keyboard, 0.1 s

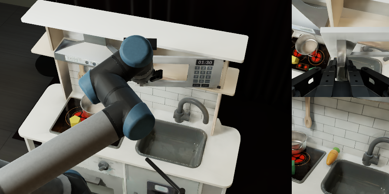R -14 821 887, 3 83 55, 100 0 -5, 13. Camera 1140, 0 71 70, 100 0 0

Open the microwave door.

> s4 q1 x13
